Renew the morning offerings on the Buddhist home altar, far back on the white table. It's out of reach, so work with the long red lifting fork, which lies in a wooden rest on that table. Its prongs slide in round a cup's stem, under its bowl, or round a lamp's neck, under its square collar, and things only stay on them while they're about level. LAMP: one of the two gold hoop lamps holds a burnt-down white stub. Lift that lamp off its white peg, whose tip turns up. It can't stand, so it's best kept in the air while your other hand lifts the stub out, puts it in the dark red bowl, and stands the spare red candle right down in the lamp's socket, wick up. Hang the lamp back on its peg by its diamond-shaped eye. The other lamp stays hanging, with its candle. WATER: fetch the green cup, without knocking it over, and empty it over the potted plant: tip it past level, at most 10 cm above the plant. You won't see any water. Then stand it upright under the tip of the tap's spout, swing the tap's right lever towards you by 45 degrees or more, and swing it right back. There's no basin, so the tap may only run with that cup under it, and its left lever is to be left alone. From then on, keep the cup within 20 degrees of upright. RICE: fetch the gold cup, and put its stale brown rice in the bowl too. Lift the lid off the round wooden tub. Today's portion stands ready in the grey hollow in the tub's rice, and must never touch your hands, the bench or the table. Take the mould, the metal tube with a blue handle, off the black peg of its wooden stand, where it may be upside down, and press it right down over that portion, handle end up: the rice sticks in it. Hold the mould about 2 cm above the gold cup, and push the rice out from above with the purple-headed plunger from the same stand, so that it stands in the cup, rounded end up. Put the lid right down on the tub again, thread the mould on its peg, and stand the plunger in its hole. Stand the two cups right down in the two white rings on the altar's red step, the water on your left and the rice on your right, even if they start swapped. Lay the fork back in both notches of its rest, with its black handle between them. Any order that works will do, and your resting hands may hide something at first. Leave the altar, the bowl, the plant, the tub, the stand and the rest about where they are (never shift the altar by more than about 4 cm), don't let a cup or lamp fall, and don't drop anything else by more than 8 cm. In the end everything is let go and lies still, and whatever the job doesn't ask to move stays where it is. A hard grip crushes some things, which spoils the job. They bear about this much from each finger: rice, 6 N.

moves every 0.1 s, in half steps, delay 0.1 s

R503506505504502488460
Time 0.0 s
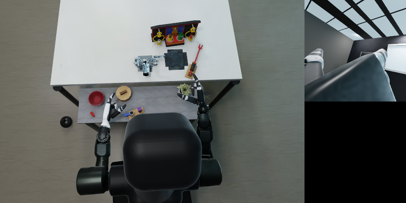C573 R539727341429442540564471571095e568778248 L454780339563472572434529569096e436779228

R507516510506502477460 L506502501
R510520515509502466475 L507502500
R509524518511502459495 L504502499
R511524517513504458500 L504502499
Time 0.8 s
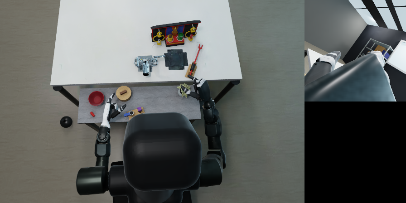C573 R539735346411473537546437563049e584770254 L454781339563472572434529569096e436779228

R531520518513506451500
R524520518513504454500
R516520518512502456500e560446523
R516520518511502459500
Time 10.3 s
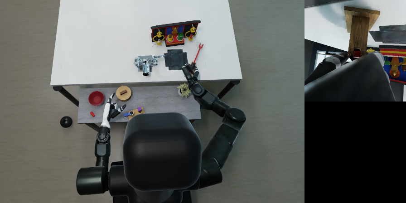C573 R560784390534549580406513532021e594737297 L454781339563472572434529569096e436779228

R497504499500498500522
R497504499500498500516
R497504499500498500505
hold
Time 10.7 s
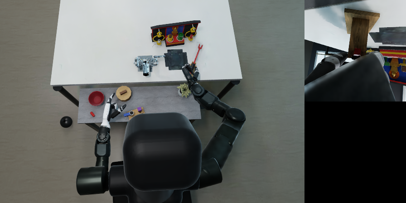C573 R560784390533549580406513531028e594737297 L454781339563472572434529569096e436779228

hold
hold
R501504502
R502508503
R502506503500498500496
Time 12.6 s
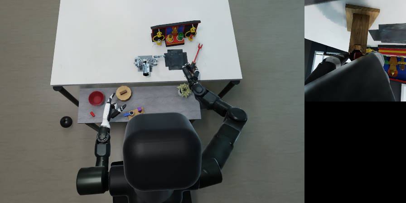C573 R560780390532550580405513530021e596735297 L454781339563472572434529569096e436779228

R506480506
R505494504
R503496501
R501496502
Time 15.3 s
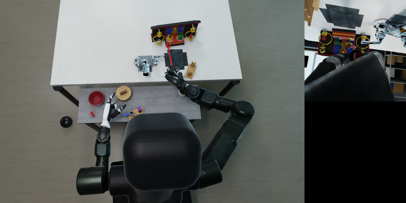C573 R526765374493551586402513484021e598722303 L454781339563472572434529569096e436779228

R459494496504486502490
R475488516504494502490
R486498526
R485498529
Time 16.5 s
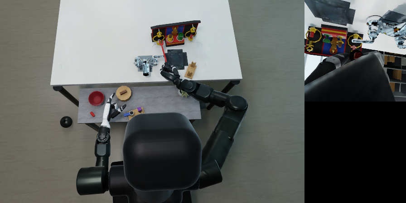C573 R520765382488550586403514478021e592721308 L454781339563472572434529569096e436779228

R493498500
R496498501
R496498501
R496498501
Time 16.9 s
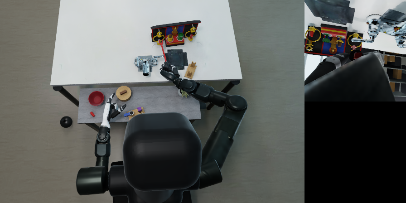C573 R519765382487550586403513478021e591721308 L454781339563472572434529569096e436779228

hold
hold
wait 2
R497498507501500502490
R495496515
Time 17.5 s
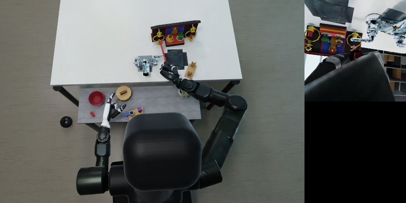C573 R519764383486550586403513478021e591721308 L454781339563472572434529569096e436779228

R495498518501502502490
R493498519
R492500517
R494498516
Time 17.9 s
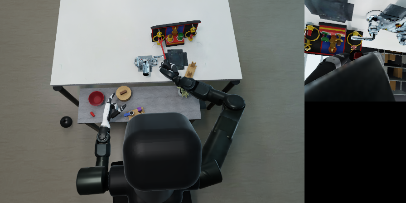C573 R518764386487549586403512478021e589721309 L454781339563472572434529569096e436779228

R494498516
R495498518
R495498518
R495498518
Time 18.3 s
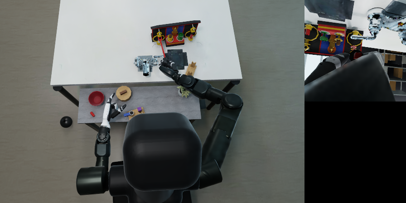C573 R518764389487549586403512478021e587721310 L454781339563472572434529569096e436779228

R493498519
R493498519
R495498510
R496498505
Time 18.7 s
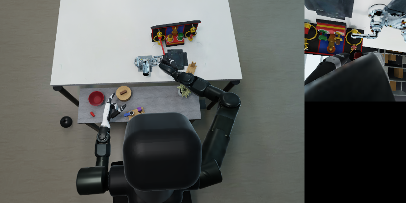C573 R517764393487549586403512479021e585721311 L454781339563472572434529569096e436779228

R500492500
R506484501499502498490
R507478500
R506476501
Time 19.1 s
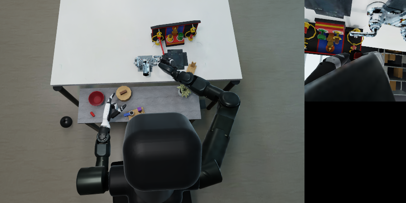C573 R516762392486550586403511478021e584720312 L454781339563472572434529569096e436779228

R507484503
R507492503
R506498501
R506500501
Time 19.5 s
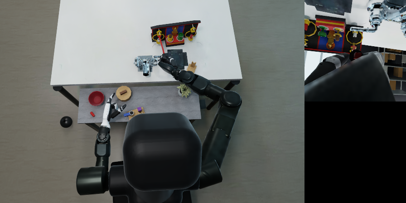C573 R517760392487550586403512478021e585719312 L454781339563472572434529569096e436779228

R504500499
hold
hold
hold
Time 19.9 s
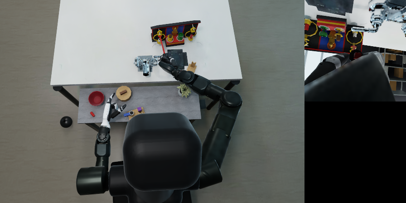C573 R517760392487550586403512479021e586719312 L454781339563472572434529569096e436779228

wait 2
R502506492
R502510484499500498490
R504510481
R506508480
R507506478
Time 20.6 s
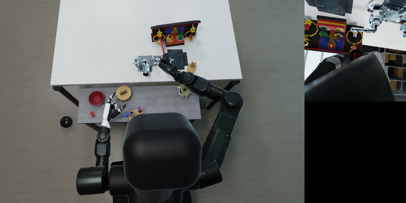C573 R517760390487549586403512479021e587719311 L454781339563472572434529569096e436779228

R509506480
R507506481
R508506483
R505506485e506490498
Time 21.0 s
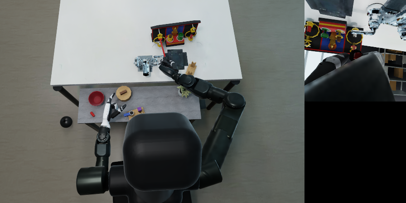C573 R518760386487550586403512479021e589718310 L454781339563472572434529569096e436779228

R506506487e507488500
R502496489
R498486494
R499494496
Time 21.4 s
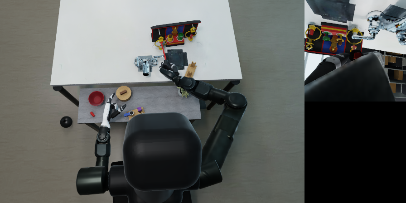C573 R519762384488551585403514479021e590717309 L454781339563472572434529569096e436779228

hold
hold
hold
hold
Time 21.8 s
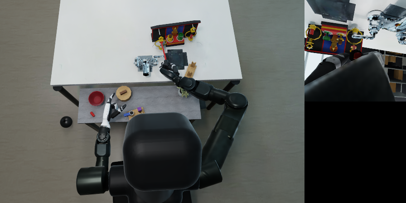C573 R519762384488551586403513479021e591717309 L454781339563472572434529569096e436779228

hold
hold
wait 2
R501498487
R504498473501500497490
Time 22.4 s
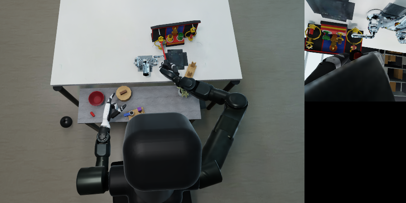C573 R519761383488550586403513479021e591717309 L454781339563472572434529569096e436779228

R504488462502500499490
R504480455
R495460463
R486440478500500500490
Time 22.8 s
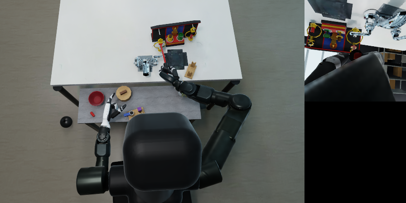C573 R518758375488550586403513479021e594715308 L454781339563472572434529569096e436779228

R484444494
R478438495
R476436489503500498490e488442518
R470424486e483432521
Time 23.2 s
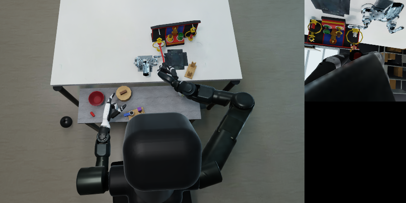C573 R515749372489551585403512480021e594709309 L454781339563472572434529569096e436779228

R462408489507498500490
R459404489508498502490
R461422485506496498490
R457440471504490499490e475436514
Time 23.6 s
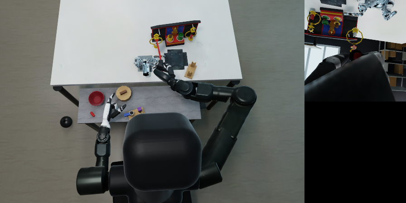C573 R509735369489549587403512481021e591698312 L454781339563472572434529569096e436779228

R452450460504486499490e474434512
R449462447504480499490 L505502508500496507460
R447474444506476501490 L509504518502492513460
R458500446502480499490 L512502518502492513460
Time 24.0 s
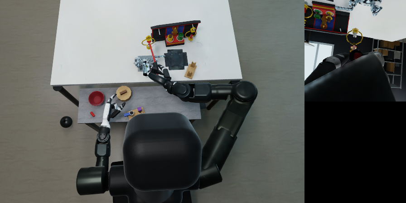C573 R501729360480548586405513470021e588691313 L453782340562476574430526567055e437779228

R461510444499480498490 L515500523503492515476
R457510437500478500490e482486509 L516504528501490521488
R461510440500478500490e479484509 L516502528502490518500
R456502440502478499490 L516500528502490518500
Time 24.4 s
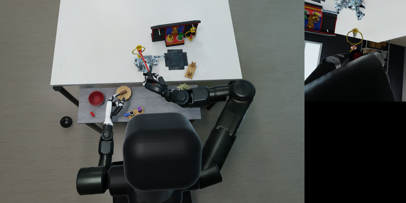C573 R496733349470550581410513458021e586691314 L456782344560482578423515562030e440780231

R451494439503476501490 L515504531503488522500
R457504442500478500490 L516502528503490519500
R460514442500482500490 L519502533503488519500
R459522441502486499490 L520504537503486527500
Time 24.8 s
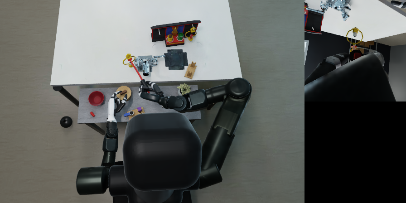C573 R488732339459548578416513448021e582692317 L457783350555490583417501555030e444780235

R464548449500498500490e444542524 L524502537504486524500
R471572459499508498490e434566527 L522500533504488521500
R475562466497508499490 L515500523502492513500
R474564467497508502490 L519500528501496509500
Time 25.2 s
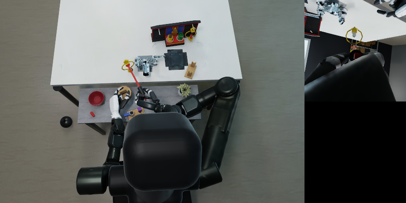C573 R484741333463547580413514453021e573700320 L460784355549497587413487548030e448780241

R482568476498514501490 L519500533502498506500
R485570477496514498490 L520498535501498504500
R484562475496510498490 L517494534
R484548479497508499490 L515494531e493496533
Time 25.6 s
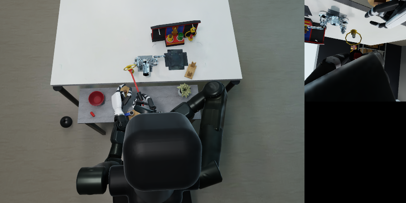C573 R483751330472547584408513462021e566712321 L463785361548498588413485547030e450779246

R487540484500506500490 L513494527e489496531
R490532488500504500490 L514494522
R492526488499504498490 L505496518
R495522492 L502498511
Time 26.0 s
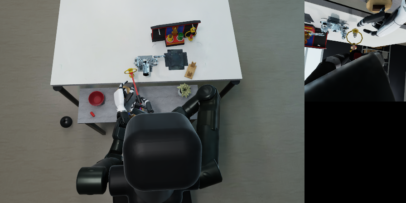C573 R482757329476547585406512467021e562720320 L466784365548498588413485547030e450779250

R493520493502502499490 L502498506
R495520496502504499490
R496520493501504497490
R496514493
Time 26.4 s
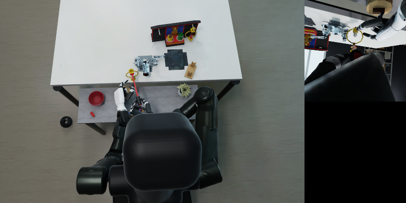C573 R482760328479547586405512470021e560724319 L466784365548498588413484547030e449778251

R495508496 Le488500503
R496504498 Le488500503
hold
hold
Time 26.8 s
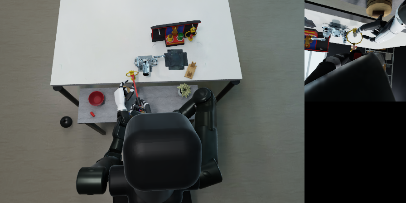C573 R481761328479547586405512470021e559725319 L466784366548498588413485547030e449778251

hold
hold
hold
hold
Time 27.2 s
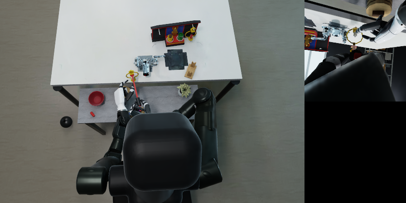C573 R481761328479547586406513470021e559725318 L466784366548498588413485547030e449778251

hold
hold
hold
hold
hold
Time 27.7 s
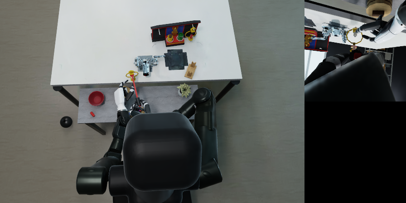C573 R481761328479547586406513470021e559725318 L466784366548498588413485547030e448778252

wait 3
L505502511
L513506523
L516500528
L517492530
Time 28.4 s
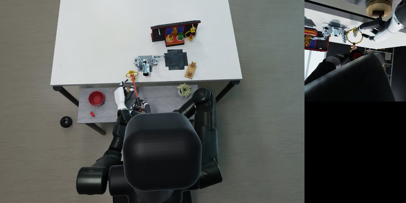C573 R481761328479547586406513470021e559725318 L466786369547500588413484546030e449777255

L516488528505500497500
L515490523
L512492518
L507492510e492496513
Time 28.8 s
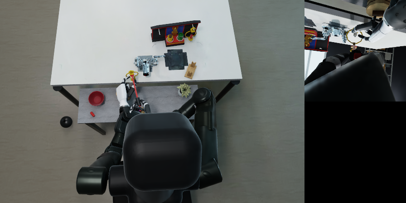C573 R481761328479547586406513470021e559725318 L469785373547498588413484546030e450776259

L502492503e490498507
L504496499501502502472
L498500501500500500472
L500500500500500500493
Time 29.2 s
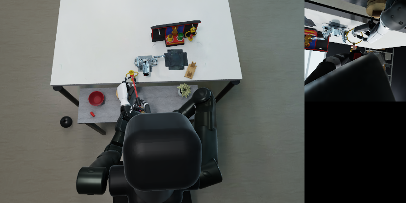C573 R481761328479547586406513470021e559725318 L470784373547497588412485546013e450776260

L500500500500502500493
L500498500500502500493
L502496499
L503490498498500501493
L503486498
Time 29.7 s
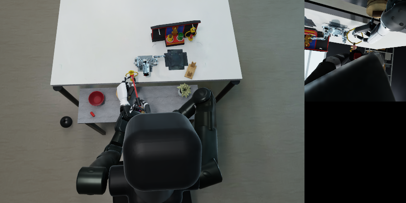C573 R481761328479547586406513470021e559725318 L469783374547497588412485546013e449776260

L503482498
L503490498
L503498498
L502504496
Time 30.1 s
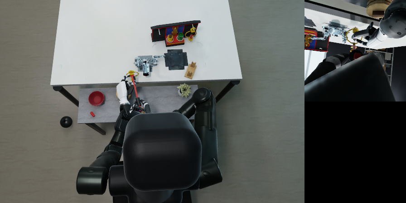C573 R481761328479547586406513470021e559725318 L469780374547496588412485546013e449776260

L502504496
L503506498
L503506498
hold
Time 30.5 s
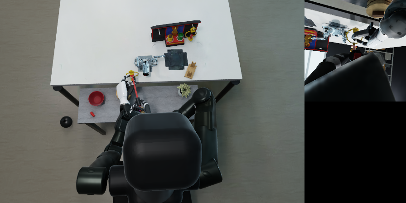C573 R481761328479547586406513470021e559725318 L470780374547496588412485546013e449776260

hold
hold
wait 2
L490500480
L478500459
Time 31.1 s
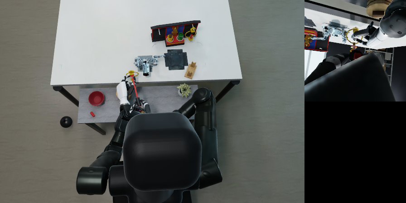C573 R481761328479547586406513470021e559725318 L470780373547497588413485546013e449776258

L469504449
L462510449497500502493
L452510478489498505493
L444508510486498507493
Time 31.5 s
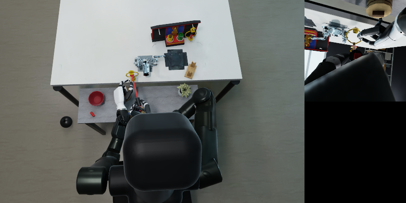C573 R481761328479547586406513470021e559725318 L464782364548501588413485547013e445778252

L436506530480498510493
L429500541478498514493e476490540
L442492536483498511493e493492533
L440494525480494510493
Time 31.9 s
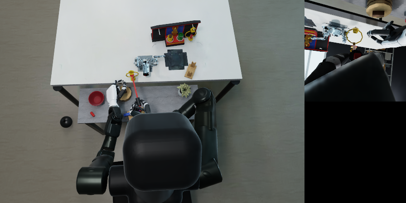C573 R481761328479547586406513470021e559725318 L452786370546520586414485549013e440777255

L433504518473496513493
L424504509471496514493
L423502503472494511493
L456496502483496504493
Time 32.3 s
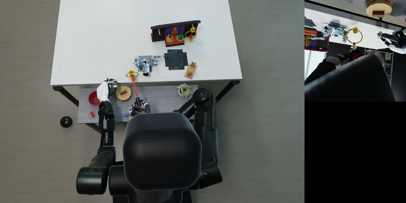C573 R481761328479547586406513470021e559725318 L439790370542545579416486552013e442776260

L455494496486496504493
L444504487479498511493e506492524
L448500491482496509493
L455496486484498508493
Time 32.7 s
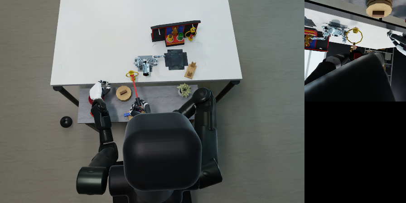C573 R481761328479547586406513470021e559725318 L428792367536557573415489551013e444775263

L452502474479500511493
L451502477483498511493e493494512
L451500470485496510493e497498507
L458504458482498509493
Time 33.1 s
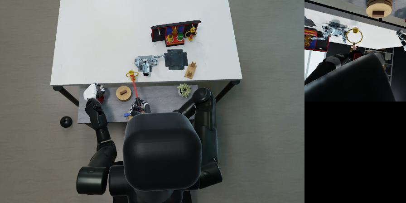C573 R481761328479547586406513470021e559725318 L420794361531570564415490552013e441774265

L456508450480500510493
L456514447482500512493
L459522448482500512493e507504488
L477518465488502508493e528502499
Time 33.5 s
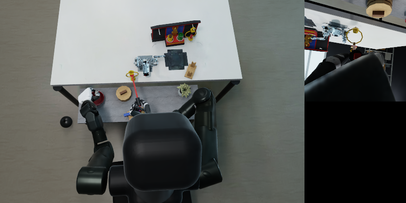C573 R481761328479547586406513470021e559725318 L412797351525581554416490554013e439774263

L496524486
L503530498
L501534497499500498493e528500503
L499526496e533498510
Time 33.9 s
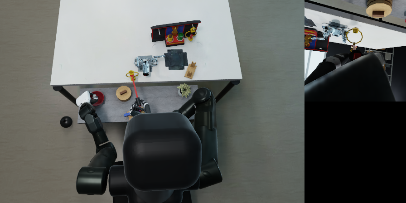C573 R481761328479547586406513470021e559725318 L411802348525582552416491554013e442775263

L506518501
L504512507
L502514506
L499514503
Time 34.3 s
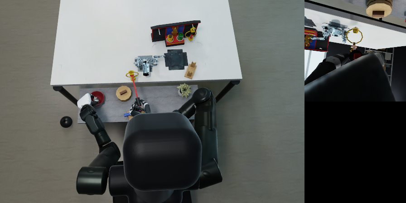C573 R481761328479547586406513470021e559725318 L411806348525582551416492554013e446775263

L501514502e516498506
L501514502e517498508
L504512502
L503502508
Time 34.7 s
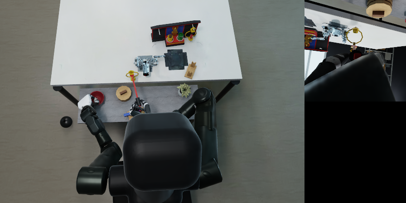C573 R481761328479547586406513470021e559725318 L411810347526582551416493554013e447775263

L500496507
L500494507503500501521
L502494506503500501521
L499494506503500501515
